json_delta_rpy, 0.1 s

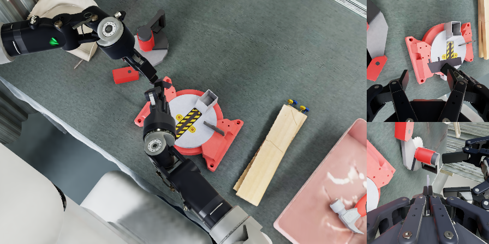R 420 84 154, 74 55 -38, 13 44 89, 4. L 429 131 163, 8 -43 -90, -19 -89 41, 70. Camera 138 -179 1102, 24 16 -96, 56 -83 0

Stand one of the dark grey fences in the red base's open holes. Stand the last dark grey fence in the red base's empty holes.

{"right": {"position": {"x": 1.3, "y": -1.2, "z": -1.8}, "rotation": {"roll": 0.1, "pitch": 4.1, "yaw": 0.1}, "grip": 0.00}, "left": {"position": {"x": -0.8, "y": 10.3, "z": -9.3}, "rotation": {"roll": 0.6, "pitch": -3.7, "yaw": -1.9}, "grip": 0.71}}
